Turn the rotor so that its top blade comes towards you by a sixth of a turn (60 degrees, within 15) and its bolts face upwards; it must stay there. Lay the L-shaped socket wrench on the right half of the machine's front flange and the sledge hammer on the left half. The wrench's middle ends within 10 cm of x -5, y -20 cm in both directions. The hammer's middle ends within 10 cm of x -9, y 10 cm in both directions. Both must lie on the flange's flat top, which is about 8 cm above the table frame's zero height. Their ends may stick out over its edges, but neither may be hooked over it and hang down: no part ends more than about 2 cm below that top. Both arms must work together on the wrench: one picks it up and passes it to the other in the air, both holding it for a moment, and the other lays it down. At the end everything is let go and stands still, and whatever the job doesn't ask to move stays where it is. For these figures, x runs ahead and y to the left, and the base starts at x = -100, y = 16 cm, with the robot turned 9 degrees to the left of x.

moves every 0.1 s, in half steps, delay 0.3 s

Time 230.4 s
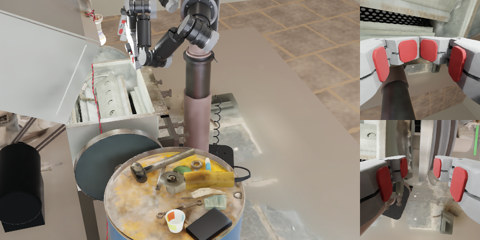C537 R410800843467594490471500596056e470751877 L438800763496594534469466589000e460749693 E524560

B500500521
B500500521
B500500520
B500500520
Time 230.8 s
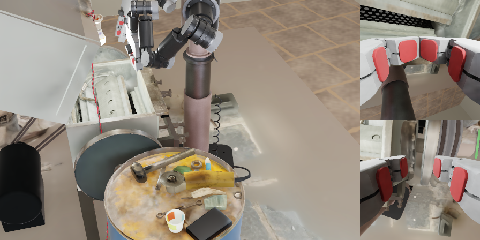C537 R407800839468594489467500594056e466751875 L438800760495594534465466588000e463749691 E524560

B500500521
B500500521
B500500521
B500500521
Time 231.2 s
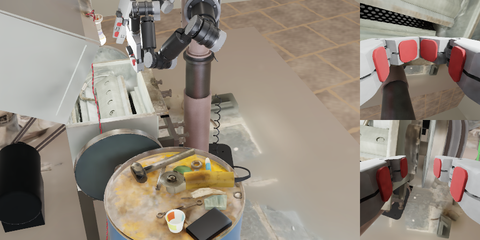C537 R405800835468594488464500593056e462751873 L439800756494594534462466586000e466749688 E524560

B500500521
B500500520
B500500521
B500500520
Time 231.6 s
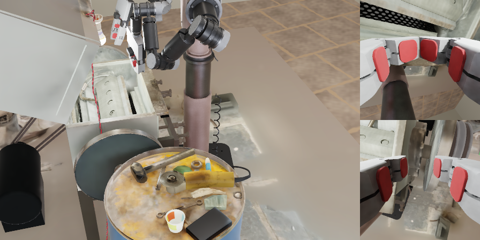C537 R403800830469594487460500592056e458751871 L439800754493594534459466585000e469749687 E524560

B500500521
B500500521
B500500521
B500500521
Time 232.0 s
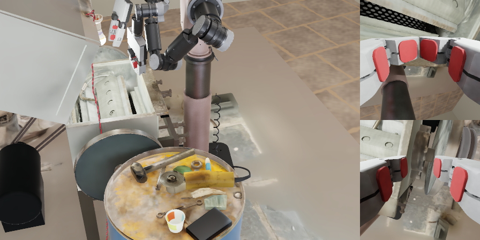C537 R400800825469594485456500590056e454751868 L440800750491594533455466583000e473749684 E524560

B500500521
B500500521
B500500521
B500500520
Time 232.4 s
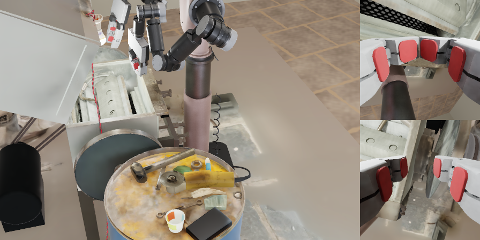C537 R398800821470594484453500588056e450751865 L441800747490594533452466581000e476749683 E524560

B500500520
B500500520
B500500521
B500500521
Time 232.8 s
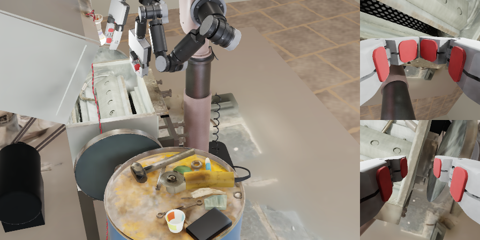C537 R397800816470594483450500586056e447751863 L442800744489594533449466579000e480749681 E524560

B500500521
B500500521
B500500521
B500500521
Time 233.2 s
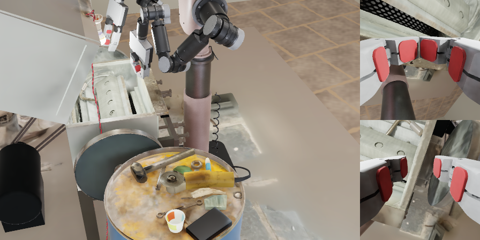C537 R395800811471594482446500584056e443751859 L443800741487594532446466577000e484749680 E524560

B500500521
B500500520
B500500520
B500500520
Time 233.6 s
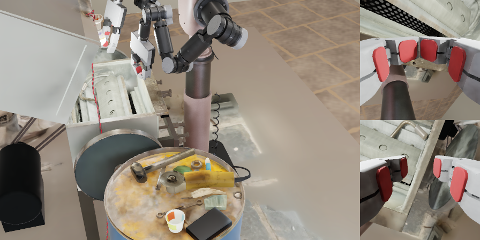C537 R394800806472594481443500582056e440751856 L445800738486594532443466575000e487749678 E524560

B500500521
B500500521
B500500521
B500500521
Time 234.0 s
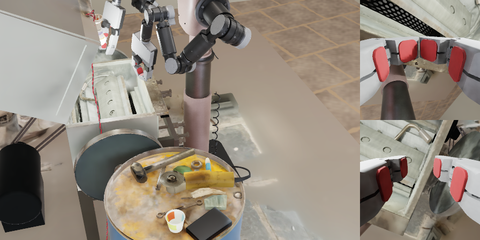C537 R392800801473594480440500580056e437751853 L446800735485594531440466573000e491749677 E524560

B500500521
B500500521
B500500521
B500500520
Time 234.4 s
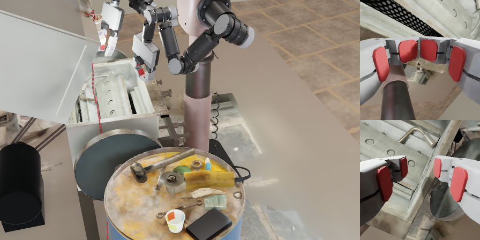C537 R391800796474594479437500577056e434751850 L448800732484594530437466570000e495749676 E524560

B500500520
B500500521
B500500521
B500500521
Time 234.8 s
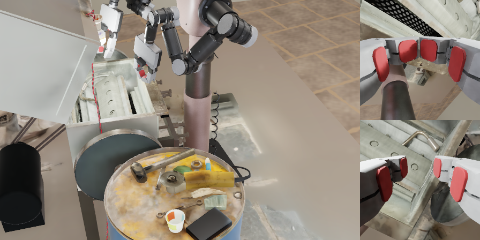C537 R391800791474594478434500575056e431751846 L449800729482594530435466568000e498749675 E524560

B500500515
B500500509
hold
hold
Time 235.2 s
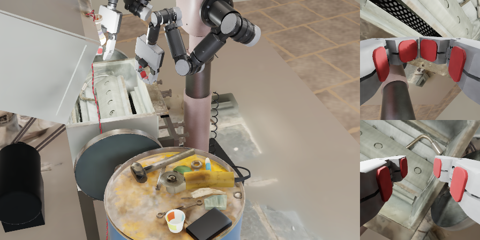C537 R390800786475594477431500572056e428751843 L451800727481594529432466565000e502749674 E524560

hold
hold
hold
E350500
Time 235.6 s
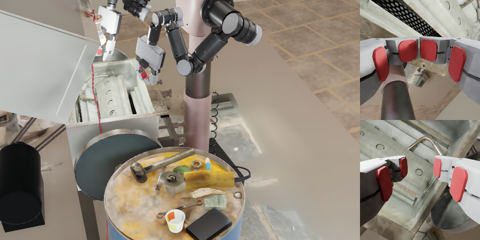C537 R390800784476594476430500571056e427751842 L452800726481594529431466564000e504749674 E521560

E350500
E399500
E468500
hold
hold
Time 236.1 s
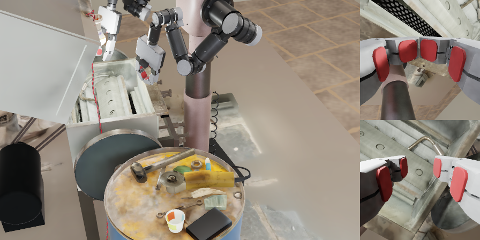C537 R390800784476594476430500571056e427751842 L452800726481594529431466564000e504749674 E500560

hold
R500500500500502500500e500500500
R500500500498506499500e501500498
R498502499499510497500e503502499
R498504499497516497500e501500496
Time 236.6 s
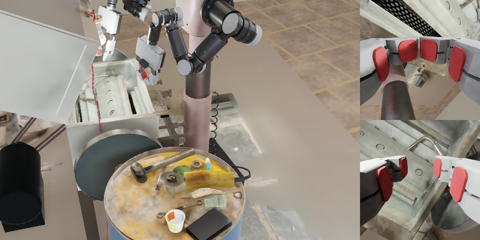C537 R390800784476594476430500571056e427751842 L452800726481594529431466564000e504749674 E494560

R497506497495520496500e503504499
R495508496496524494500e503502497
R494508498496528494500e504502495
R494508498493530496500e506504496
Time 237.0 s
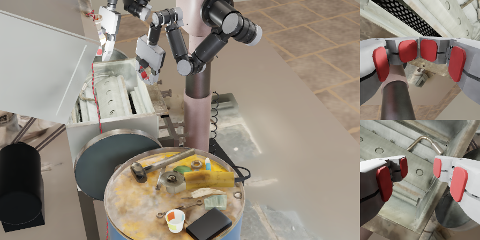C537 R389800784475594477437502578056e427752841 L452800726481594529431466564000e504749674 E494560

R493508496491534495500e506506496
R493510496492538493500e506504494
R492510497492540493500e504504493
R492510497490544492500e506504494
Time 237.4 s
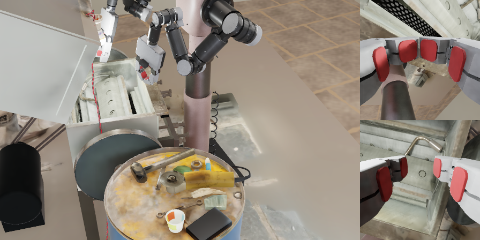C537 R388802784474594478454508588056e428752840 L452800726481594529431466564000e504749674 E494560

R492512497490546492500e506506494
R491512497489544494500e506506494
R491512497489546494500e508506494
R491514497489548494500e507504492
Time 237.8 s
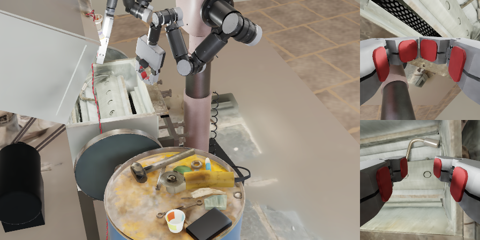C537 R386804783472594480489517598056e430753839 L452800726481594529431466564000e504749674 E494560

R491512497487550496500e508506494
R491512497487550496500e508506494
R490512499487548496500e507504492
R490512499487548496500e507504492
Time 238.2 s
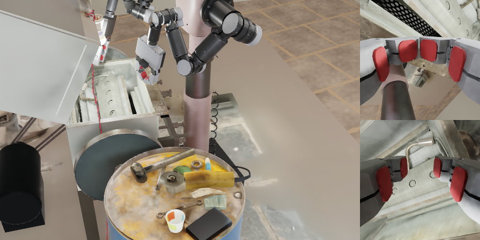C537 R384807782469594483527526593056e431754837 L452800726481594529431466564000e504749674 E494560

R490512499487548496500e507502492
R490510499486548497500e507504492
R491510497488546498500e507504492
R492510497488542498500e507502492
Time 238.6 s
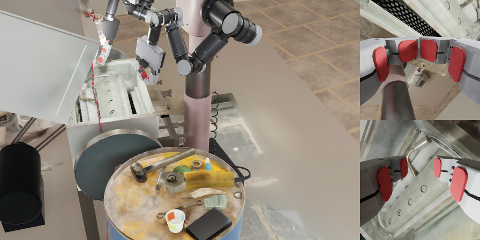C537 R382809782467593485557532576056e433755836 L452800726481594529431466564000e504749674 E494560

R492508499485542499500e508504494
R492508499485540499500e508504494
R492508499488538498500e507502492
R492506499490536499500e505500491
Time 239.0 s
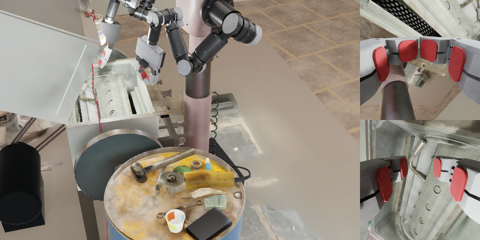C537 R379811782463592488582538543056e435756835 L452800726481594529431466564000e504749674 E494560

R492504497489532501500e506502496
R494504498489530501500e505504497
R496506499491526501500e505504497
R494504498491522501500e505504497
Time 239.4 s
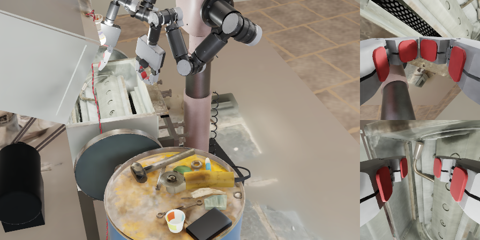C537 R377813782461592491591540514056e436757833 L452800726481594529431466564000e504749674 E494560

R496504501494518500500e505502497
R498502499496514501500e503502497
R499500497496510501500e503502499
R498500499497506501500e502502501
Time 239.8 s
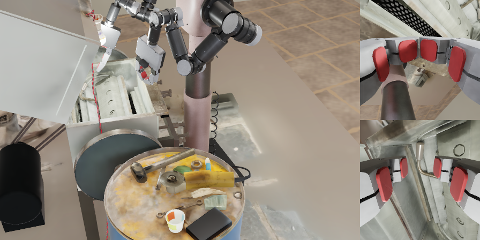C537 R376813781459591492591541494056e437757833 L452800726481594529431466564000e504749674 E494560

Re500502500
hold
hold
hold
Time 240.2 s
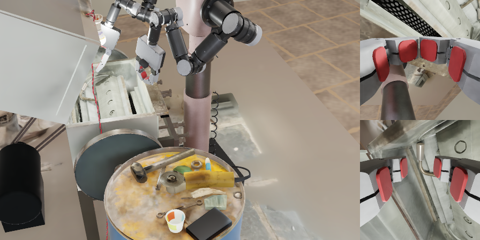C537 R375813781458590493590541487056e438757832 L452800726481594529431466564000e504749674 E494560

hold
R498506499
R496512499
R492520499
R488524498
R489524501
R489522501
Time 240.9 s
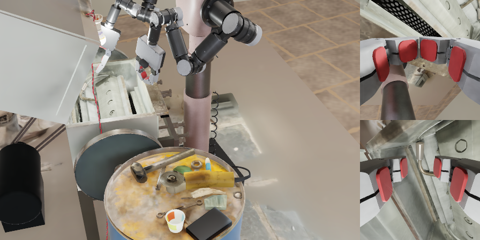C537 R375815781457590493590541487056e438758833 L452800726481594529431466564000e504749674 E494560

R489522501
R492522499
R494518500
R494516500
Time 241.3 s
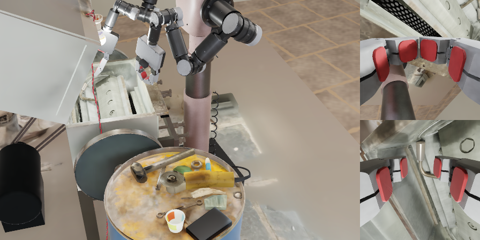C537 R372820780457590493590542486056e438759834 L452800726481594529431466564000e504749674 E494560

R494516500
R494514500
R494512500
R496510501
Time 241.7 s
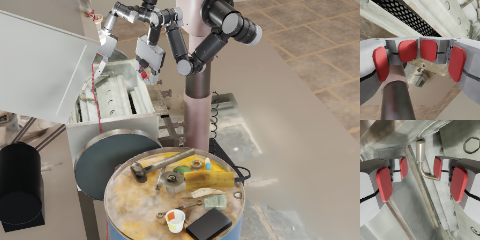C537 R370824780457590493590542486056e438759835 L452800726481594529431466564000e504749674 E494560

R496510501
R496508501
R496508501
R496508499
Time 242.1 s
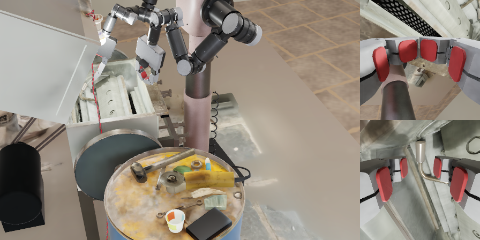C537 R369826780457590493590542486056e438759836 L452800726481594529431466564000e504749674 E494560

R498508499
R497506501
R497506501
R498506499
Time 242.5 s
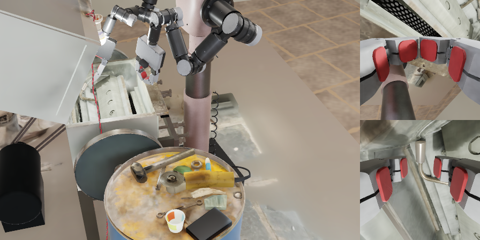C537 R368828780457590493590542486056e438760836 L452800726481594529431466564000e504749674 E494560

R498504499
R497504501
R498504499
R498504499
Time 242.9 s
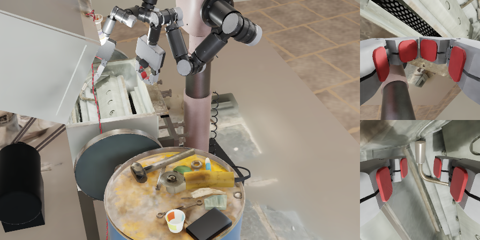C537 R368829780457590493590542486056e438760836 L452800726481594529431466564000e504749674 E494560

R498504499
R498504499
R497504501
R497504501
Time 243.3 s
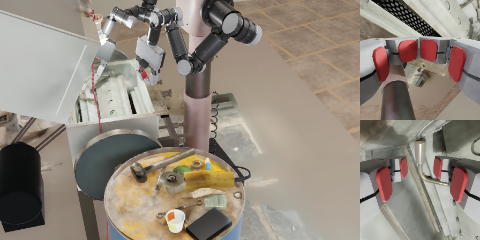C537 R368830780457590493590542487056e438760837 L452800726481594529431466564000e504749674 E494560

R498506499
R498506499
hold
hold
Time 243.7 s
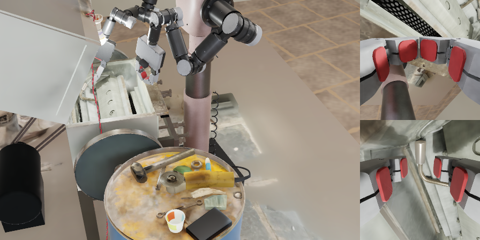C537 R367831780457590493590542486056e438760837 L452800726481594529431466564000e504749674 E494560

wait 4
R498502499
R498504499
R498504499
R498504499
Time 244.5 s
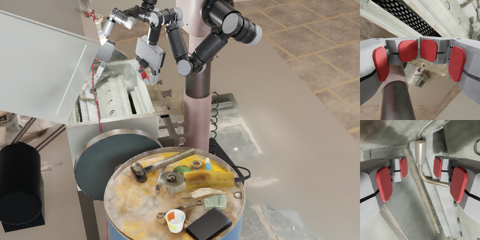C537 R367832780457590493590542486056e437760837 L452800726481594529431466564000e504749674 E494560

R498504499
R498504499
R498504499
R498504499
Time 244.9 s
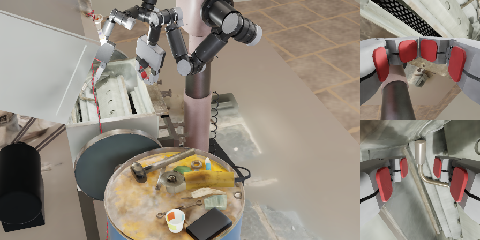C537 R366832779457590493590542486056e437760837 L452800726481594529431466564000e504749674 E494560

R498504499
R496504499
R496504499
R498504499
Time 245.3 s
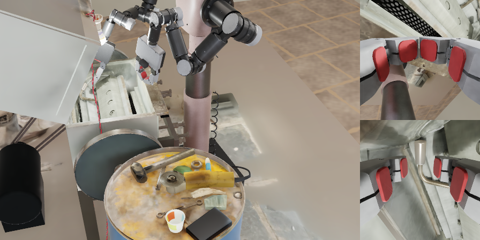C537 R366833779457590493590542486056e437760837 L452800726481594529431466564000e504749674 E494560

R498504499
R498504499
R498504499
R496504501
